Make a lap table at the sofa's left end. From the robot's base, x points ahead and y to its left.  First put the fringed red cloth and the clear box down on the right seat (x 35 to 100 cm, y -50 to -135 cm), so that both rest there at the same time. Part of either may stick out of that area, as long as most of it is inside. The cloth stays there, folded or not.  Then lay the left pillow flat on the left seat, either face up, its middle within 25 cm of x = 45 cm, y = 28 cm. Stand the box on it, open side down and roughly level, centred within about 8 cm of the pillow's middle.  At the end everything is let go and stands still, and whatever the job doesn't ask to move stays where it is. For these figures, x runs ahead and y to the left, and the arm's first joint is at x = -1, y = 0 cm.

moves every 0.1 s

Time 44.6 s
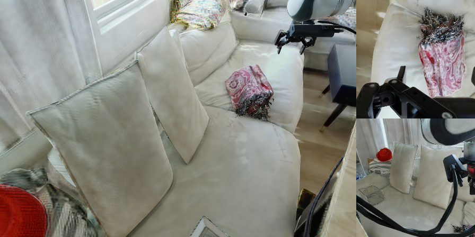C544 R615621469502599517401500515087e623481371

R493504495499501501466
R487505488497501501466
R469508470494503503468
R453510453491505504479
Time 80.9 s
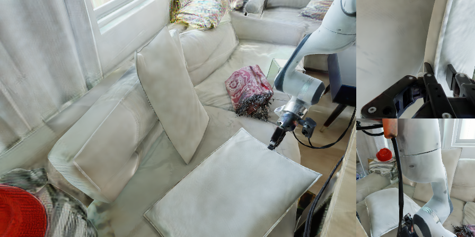C544 R585687389441549436464413467023e624541393

R497507503
R497501502
R497497501
R497497501
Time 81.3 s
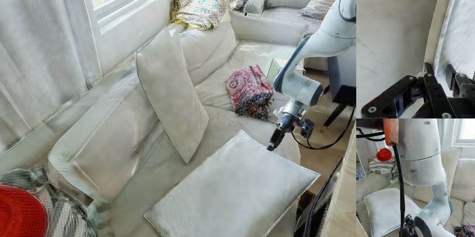C544 R585689389441548435464413467023e624544393

R497497501
R498497501
R498497501
R499497500
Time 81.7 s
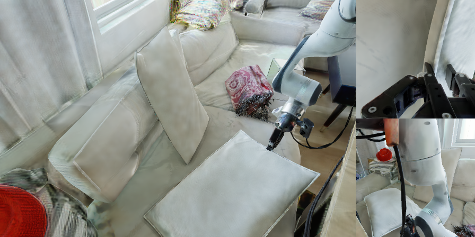C544 R585689390442548434464413467022e624544393

R499497500
R500497499
R500497499
R500497499
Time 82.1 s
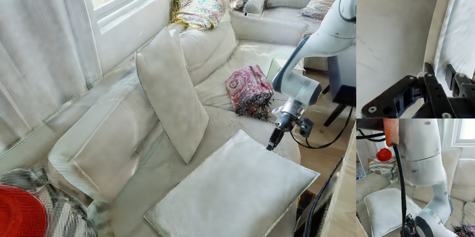C544 R585689390442548434465412467022e625544393

R500498500
hold
hold
hold
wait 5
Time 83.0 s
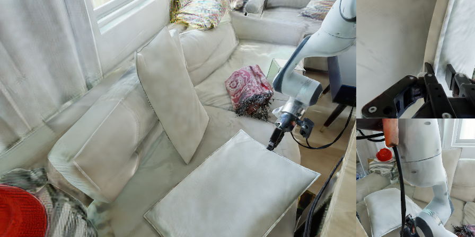C544 R585689390442547434465412468022e625544393

R499499500500500501540
R499499500500500501540
R499499500500500501540
R499500500500500500540
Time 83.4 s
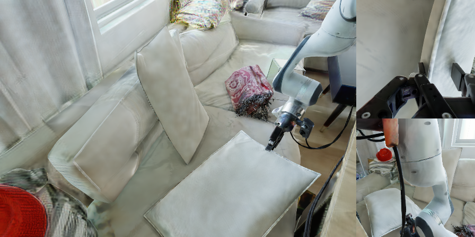C544 R584688390441547434466412468045e625544393

R501500500500500500540
R501501500500500500531
R501501500500500500521
R501501500500500500512
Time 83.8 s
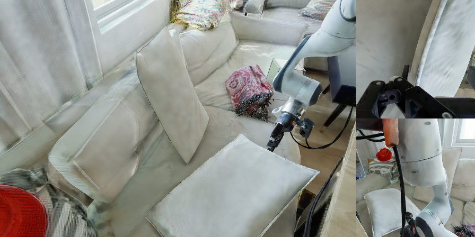C544 R584688390441547434466412468080e625544393

hold
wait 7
R504496505
R508492509
R517479521501501499500
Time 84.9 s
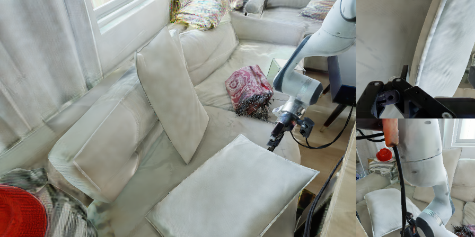C544 R585688391441547434466412468081e626543393

R526466530501501498500
R522448538505505491500
R515434541509508483500
R500419537514514472500
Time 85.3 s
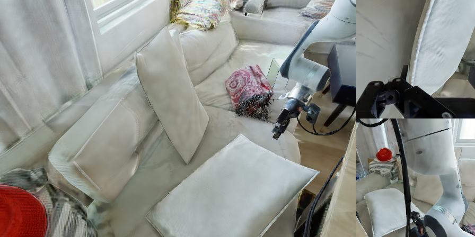C544 R592678404442555440458416464081e626531393

R487409531519518464500
R481406522519525459500
R480407514518530457500
R489419509512540461469
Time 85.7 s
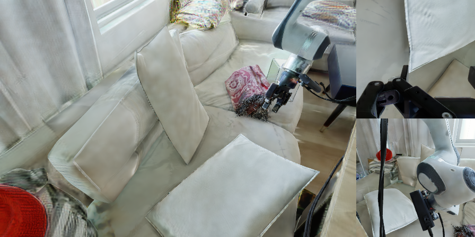C544 R585655419457583464423446465080e614500381

R498433509508548467469e475422433
R510449512504557474471
R517462517502563479482
R521472521500568483492
